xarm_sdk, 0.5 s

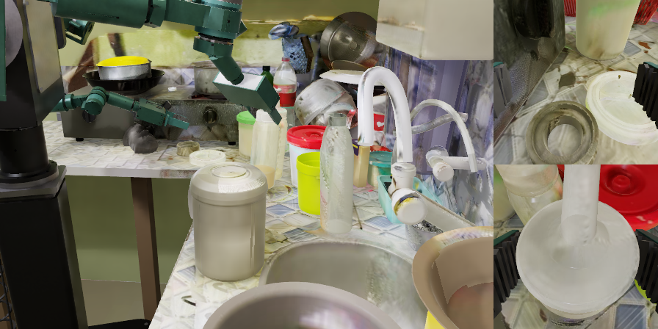R 549 78 225, 58 42 -70, 56 -83 -3, 66. L 355 468 120, 93 -1 -38, 0 -100 1, 80. Camera 233 -1014 503, 22 91 -35, 97 -23 0
right.set_servo_cartesian([549.1, 78.5, 224.8, -177.8, -45.9, 32.7])
right.set_gripper_position(700)
left.set_servo_cartesian([355.1, 467.8, 119.9, 178.3, -67.9, 1.5])
left.set_gripper_position(850)

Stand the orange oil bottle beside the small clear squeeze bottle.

right.set_servo_cartesian([553.6, 99.7, 225.5, -180.4, -47.9, 38.2])
right.set_gripper_position(626)
left.set_servo_cartesian([355.1, 467.8, 119.8, 178.3, -67.9, 1.5])
